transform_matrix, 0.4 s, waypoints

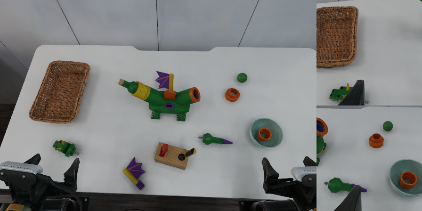R 115 -315 280, 86 1 -51, 2 -100 1, 99. L 115 281 288, 86 -9 -51, -11 -99 -1, 99. Camera -3 -1 855, 44 3 -90, 1 -100 -3
right matrix: 0.509 0.020 0.860 0.115 0.020 -1.000 0.011 -0.315 0.860 0.012 -0.509 0.280; gripper: 0.099
left matrix: 0.504 -0.112 0.857 0.115 -0.068 -0.994 -0.090 0.281 0.861 -0.013 -0.508 0.288; gripper: 0.099

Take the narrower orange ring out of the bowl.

right matrix: 0.736 -0.059 0.675 0.159 -0.063 -0.998 -0.020 -0.318 0.674 -0.028 -0.738 0.260; gripper: 0.062
